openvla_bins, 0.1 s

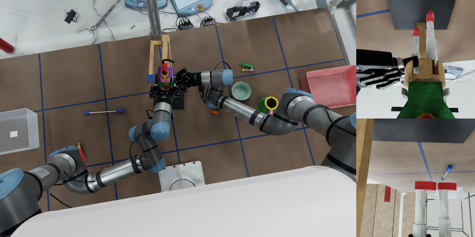R -36 -204 1189, -96 3 27, -2 98 -18, 17. L -59 -176 1075, 4 -76 65, -100 -4 2, 69. Camera 1347, -1 -18 -98

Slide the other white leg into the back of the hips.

128 129 128 128 128 128 0 128 128 128 128 128 128 84
